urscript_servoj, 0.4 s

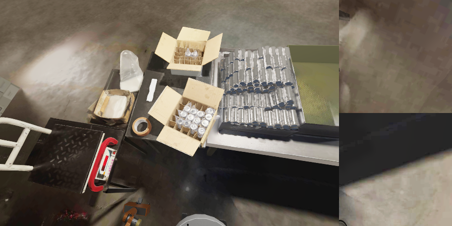R joints 100 -57 -51 -98 43 72 14, 479 -700 -187, 21 -7 -98, -39 -92 -1, 84. L joints 73 99 -94 -81 8 44 -16, 296 457 -410, 11 -1 -99, 1 -100 2, 84. Camera 485 131 801, 41 16 -90, 12 -99 -12
servoj([1.7491, -1.0012, -0.8908, -1.7108, 0.7507, 1.2480, 0.2509]) # right
rq_move(1) # right
servoj([1.2761, 1.7236, -1.6492, -1.4172, 0.1473, 0.7704, -0.2728]) # left
rq_move(0) # left

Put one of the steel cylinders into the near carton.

servoj([1.5614, -0.5964, -0.6733, -1.9484, 1.1324, 1.5179, 0.5314]) # right
rq_move(1) # left
